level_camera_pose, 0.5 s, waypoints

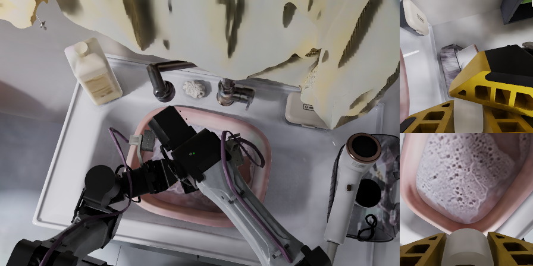R -14 889 219, -2 98 19, 30 18 -93, 35. L -27 886 217, 95 1 30, 6 -98 -18, 19. Camera 1085, 0 95 31, 100 0 0
R496722305498598519530518407035 L493721304595501530506402482019

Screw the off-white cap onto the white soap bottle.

R496722305497598519530520407000 L493721304595500530506402481018
